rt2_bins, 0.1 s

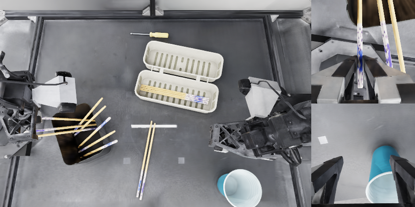R -71 -196 163, 0 1 -100, -17 -99 -1, 55. L -4 293 170, -4 20 -98, -98 -21 0, 5. Camera -123 -4 691, 28 0 -96, 0 -100 0

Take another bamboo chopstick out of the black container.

0 128 128 128 128 128 128 2 128 127 132 131 128 128 255
